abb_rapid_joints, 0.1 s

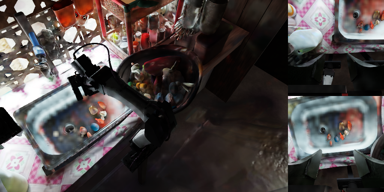R joints 7 70 71 -49 5 17, 309 -177 238, 67 -1 -74, -15 -98 -12, 87. L joints -14 87 110 -87 -6 -12, 280 152 311, 45 0 -90, 0 -100 0, 59. Camera -199 -4 941, 38 -39 -84, -70 -71 2
T_ROB_R: MoveAbsJ [7.0,69.9,70.7,-49.0,5.4,16.5], vmax, fine, tool0;
T_ROB_R: g_MoveTo 86.7;
T_ROB_L: MoveAbsJ [-13.6,87.3,110.5,-87.1,-5.7,-12.1], vmax, fine, tool0;
T_ROB_L: g_MoveTo 58.9;

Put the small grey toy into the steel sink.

T_ROB_R: MoveAbsJ [7.0,69.4,71.3,-48.7,5.9,16.8], vmax, fine, tool0;
T_ROB_R: g_MoveTo 86.9;
T_ROB_L: g_MoveTo 58.0;
